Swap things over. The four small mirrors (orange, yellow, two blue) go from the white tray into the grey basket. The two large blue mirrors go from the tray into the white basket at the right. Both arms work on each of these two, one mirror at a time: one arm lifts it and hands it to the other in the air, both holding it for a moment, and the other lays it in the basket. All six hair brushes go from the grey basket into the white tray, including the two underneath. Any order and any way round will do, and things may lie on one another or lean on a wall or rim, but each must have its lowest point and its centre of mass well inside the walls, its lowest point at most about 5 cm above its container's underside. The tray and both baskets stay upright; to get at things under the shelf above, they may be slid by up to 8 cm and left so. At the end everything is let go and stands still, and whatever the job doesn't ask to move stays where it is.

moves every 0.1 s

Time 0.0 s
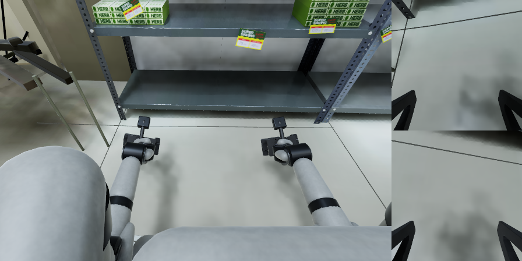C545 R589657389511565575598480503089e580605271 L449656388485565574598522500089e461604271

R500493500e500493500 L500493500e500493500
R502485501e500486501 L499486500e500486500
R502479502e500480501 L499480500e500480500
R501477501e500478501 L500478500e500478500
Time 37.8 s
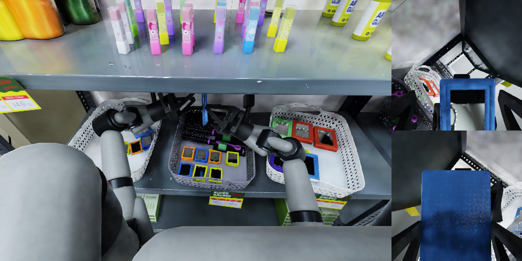C546 R507591361412468535497578563073e562609260 L498586373591479535505421439088e465602276

R535513511508497481490 L477517528490488514500
R549516515510496475490 L474522534488485516500
R555517517511496472490 L472521534488484517500
R555515517511495472490 L473520532487485516500e501487518
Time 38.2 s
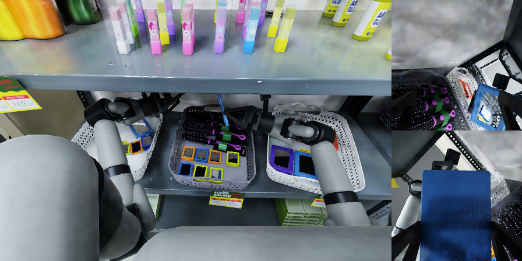C546 R523598365404494526516567573073e580601267 L487596386583507555536417456088e466599282

R556513516510495473490 L472519530487485516500e501486518
R558513515509495472490 L471520527487485516500
R559512514509495472490 L471519524488485517500
R559511514510495472490 L472519521487485517500
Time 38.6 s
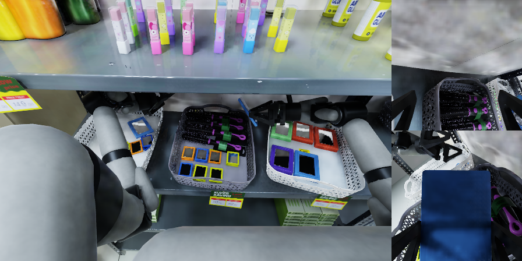C546 R543603371405522522530551581073e596589273 L477604395567533567559422478088e467594288

R558512513509494473490 L472519516486485516500
R558513512508494473490 L472518512486485516500
R559514512508494473490 L473517507486486516500
R558514512508494473490 L473517503485487516500
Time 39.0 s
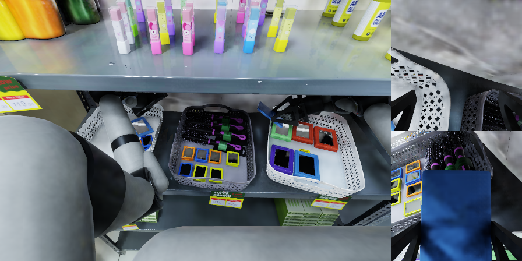C546 R568611376419556518538525589073e605575277 L462614400537562569580441511088e473588295

R557518511507494473490 L473515498485487516500
R556521510506494472490 L473514495485487516500
R551525508505494474490 L476515491485487516500
R546527507504494476490 L476515489484488516500
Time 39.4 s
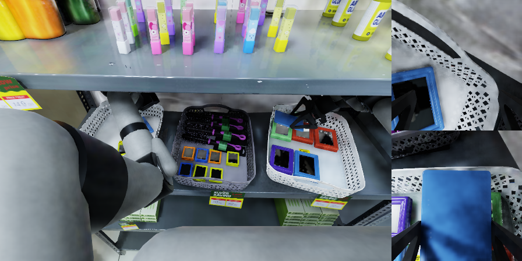C546 R588622379443581517535505594073e606568280 L450621397508582557586466537088e478582299

R530523505502497484490e498489508 L478514488485488517500
R515516504502499492490e497493507 L478513488486488518500
R504512504502499497490 L484511489488491515500
R502511504 L488510490490493512500
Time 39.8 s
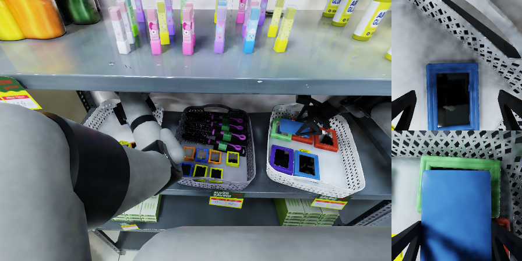C546 R595630379452586517533500594073e606567282 L442627392480590539584495554088e482578303

R501507503501500499515 L493503495495496507500e510488505
R499501502501499500515 Le508492503
R500499501500500499514 L505497503
R501499502 L504498503
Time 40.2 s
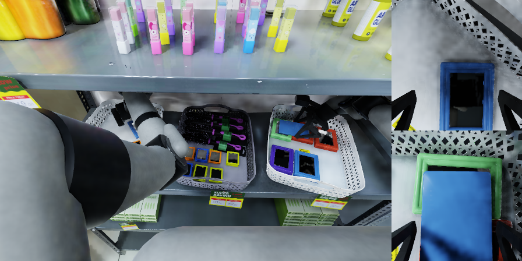C546 R595632380453586517533500594086e605567283 L439628390474590535582502557088e484575304

R502499501 L503499502
R501498502 L503499502
R501498501 L503499502
R501498501 L502499502
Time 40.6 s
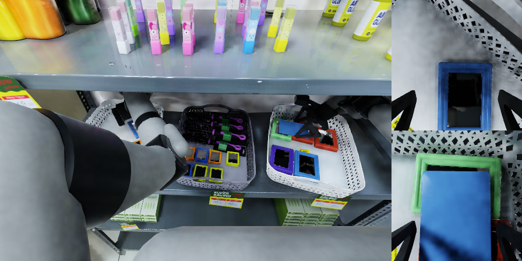C546 R595631380453587517533500594086e605567283 L440628391475590535583501556088e484575304

hold
hold
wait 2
L503508502
L505516505500501500500
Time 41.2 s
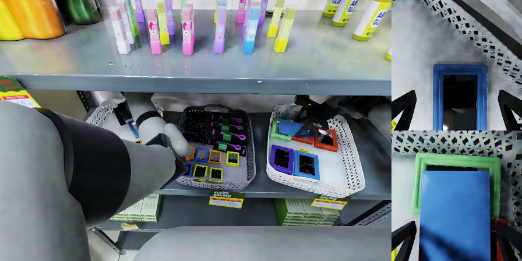C546 R595631380453587517533500594086e605567283 L442630392476590537583500556088e484575304

L503518501
L499514498
L494511498e505492503
L497514497e506490504
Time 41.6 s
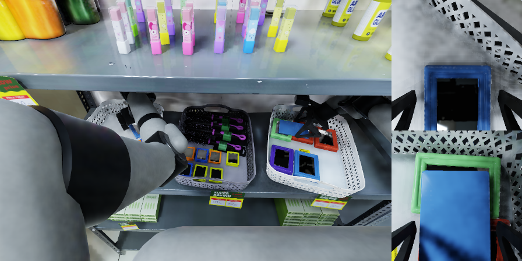C546 R595631380453587517533500594086e605567283 L441635393475590536583500556088e484573305

L502508499
L504504500
L501504498499501500466
L501503498499500500466e503496501
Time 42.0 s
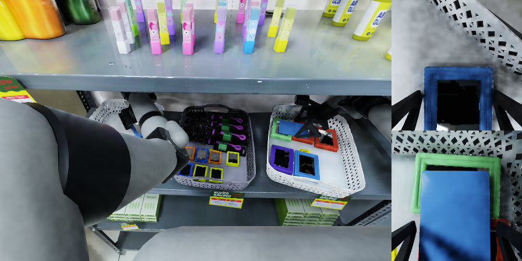C546 R595631380453587517533500594086e605567283 L441636393476590537583500555075e484572305

L500503497499500500478e503496501
L500503497499500500483
L500503497499500500483
L499503497499500500483
L499492497
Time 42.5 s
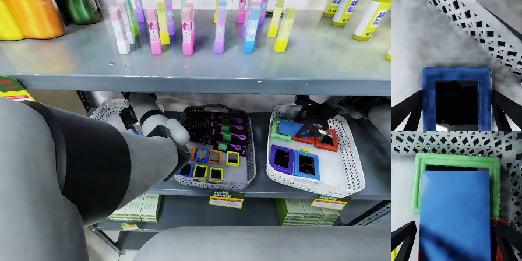C546 R595631380453587517533500594086e605567283 L442636393476590537583500555073e485571306

L500481498
L500473499
L501468503
L501477504e508489503
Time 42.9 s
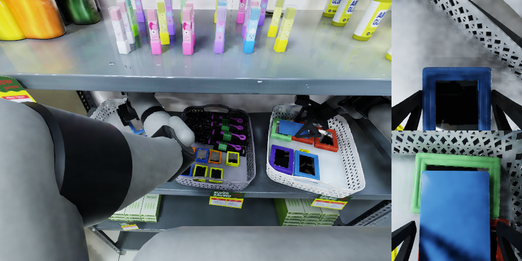C546 R595631380453587517533500594086e605567283 L441629391476590535583501555073e487571305

L500488503e505490503
L502494503
L501495504
L500495503
